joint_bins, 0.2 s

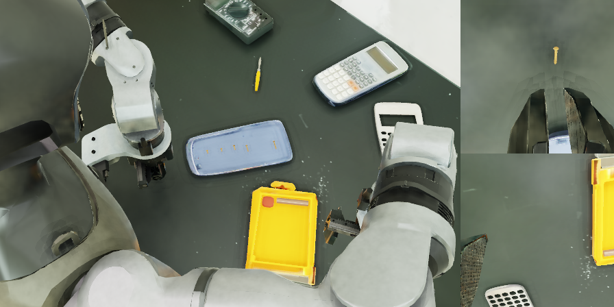R joints -115 -70 109 8 -79 -76 -13, 261 -222 110, -1 -1 -100, -50 86 0, 81. L joints -84 54 -93 -31 32 -35 -66, 154 80 27, 0 0 -100, 55 84 0, 11. Camera 9 -247 695, 33 35 -88, 73 -68 0

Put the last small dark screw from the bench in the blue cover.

128 128 128 128 128 128 128 255 128 128 128 128 128 129 128 35
